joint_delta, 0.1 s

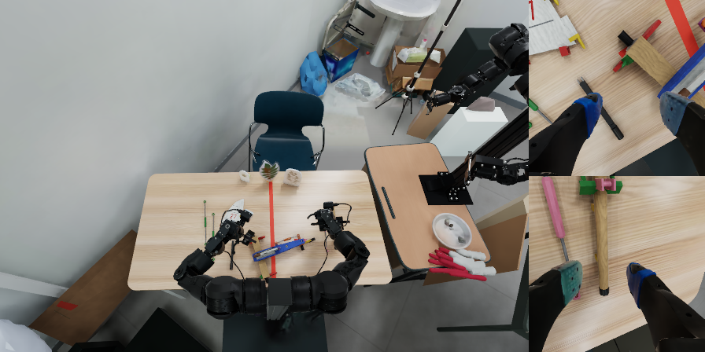R joints 47 39 -66 62 48 -31 -72, 323 -306 84, 6 -41 -91, -10 -91 40, 35. L joints -32 -42 46 102 -53 8 77, 285 112 146, 20 -22 -95, -54 -84 8, 49. Camera -97 46 1329, 49 -3 -87, -4 -100 1

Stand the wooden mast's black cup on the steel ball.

R495495498496498497506499 L501473478480488515504501
